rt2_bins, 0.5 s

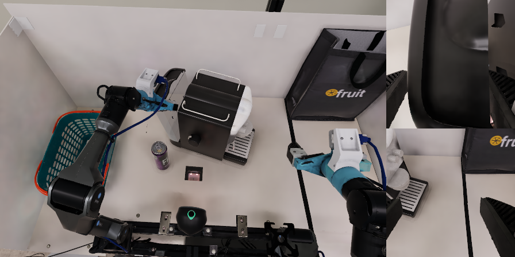R 206 -291 493, 79 -2 -62, 1 -100 5, 93. L 408 165 385, 54 -25 -80, -31 -95 9, 83. Camera -93 28 1072, 51 2 -86, 5 -100 1

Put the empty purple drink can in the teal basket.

0 128 128 128 128 128 128 0 92 140 131 128 127 127 15
